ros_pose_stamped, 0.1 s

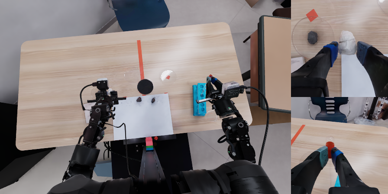R 290 -256 216, 96 13 -25, 13 -99 -1, 5. L 311 164 69, 56 -1 -83, -2 -100 0, 27. Camera 142 10 752, 19 -2 -98, -10 -99 0
right_pose: {position: {x: 0.2904, y: -0.2559, z: 0.2162}, orientation: {x: -0.788, y: -0.049, z: -0.613, w: 0.042}}
right_gripper: {position: 0.0045}
left_pose: {position: {x: 0.3111, y: 0.1641, z: 0.0693}, orientation: {x: 0.955, y: -0.008, z: 0.295, w: 0.003}}
left_gripper: {position: 0.0268}

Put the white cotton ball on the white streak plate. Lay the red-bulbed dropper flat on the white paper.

right_pose: {position: {x: 0.2780, y: -0.2159, z: 0.1875}, orientation: {x: -0.858, y: -0.049, z: -0.509, w: 0.041}}
right_gripper: {position: 0.0000}
left_pose: {position: {x: 0.2711, y: 0.2155, z: 0.0731}, orientation: {x: 0.954, y: -0.008, z: 0.299, w: 0.004}}
left_gripper: {position: 0.0197}
